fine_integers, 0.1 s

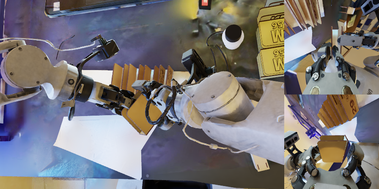R 315 -41 189, 17 68 -71, -65 -47 -60, 111. L 307 -3 211, -23 -64 -73, -10 -73 68, 3. Camera 235 -201 859, 14 25 -96, -1 -97 -26
31467,-4135,18926,-21868,9029,1499,11095,30659,-297,21060,23897,-2312,-2306,286

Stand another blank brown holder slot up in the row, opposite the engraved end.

31328,-4795,19644,-21925,9007,1483,11184,30886,399,20490,23906,-2354,-2243,0
